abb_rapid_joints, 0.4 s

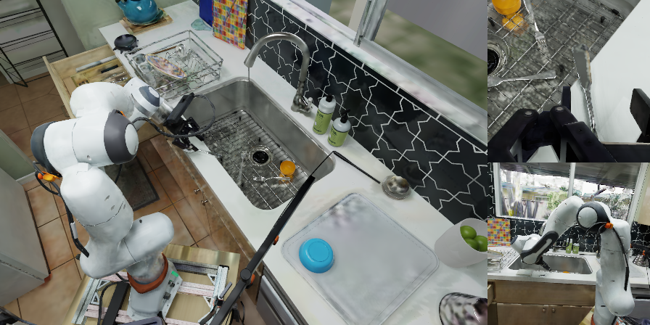R joints 39 7 -28 -126 -39 109 -48, 484 -63 298, -14 -70 -70, -98 20 -1, 55. Camera -243 -364 1238, 58 9 -81, 16 -99 0
MoveAbsJ [39.2,7.1,-28.3,-125.7,-39.2,108.8,-47.5], vmax, fine, tool0;
g_MoveTo 55.4;

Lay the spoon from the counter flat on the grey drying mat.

MoveAbsJ [39.0,10.0,-28.5,-123.9,-37.2,109.7,-48.2], vmax, fine, tool0;
g_MoveTo 55.1;
